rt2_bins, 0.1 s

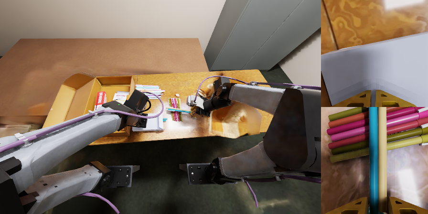R 295 -187 40, 11 52 -84, 98 -19 1, 14. L 246 99 41, 27 -6 -96, -18 -98 1, 0. Camera 53 2 565, 46 -2 -89, -3 -100 1

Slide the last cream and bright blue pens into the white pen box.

0 123 128 128 127 129 136 227 128 128 128 128 128 128 255
